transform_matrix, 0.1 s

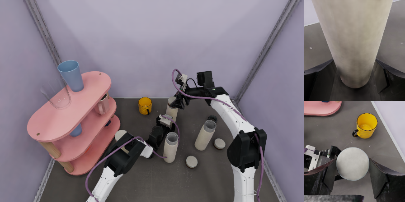R 524 -73 234, 32 84 -43, 93 -36 0, 59. L 514 -71 48, 86 -51 -1, -51 -86 1, 63. Camera -60 60 866, 67 -2 -74, -1 -100 2
right matrix: 0.153 0.934 0.323 0.524 0.405 -0.358 0.842 -0.073 0.901 0.002 -0.433 0.234; gripper: 0.059
left matrix: 0.016 -0.513 0.858 0.514 0.007 -0.858 -0.513 -0.071 1.000 0.015 -0.010 0.048; gripper: 0.063

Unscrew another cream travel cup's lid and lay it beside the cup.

right matrix: 0.162 0.955 0.247 0.518 0.372 -0.291 0.881 -0.071 0.914 -0.050 -0.403 0.236; gripper: 0.045
left gripper: 0.045
